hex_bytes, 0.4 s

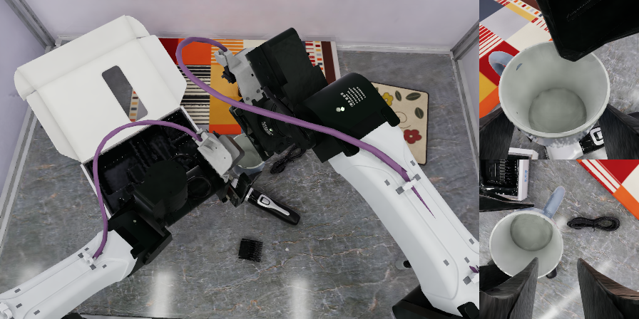R 42 527 236, -32 86 40, 77 0 63, 36. L 9 587 217, 75 19 63, 64 0 -77, 71. Camera 757, 0 94 35, 100 0 0

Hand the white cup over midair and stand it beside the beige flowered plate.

80080080080080080095180C7FF803800800800A83
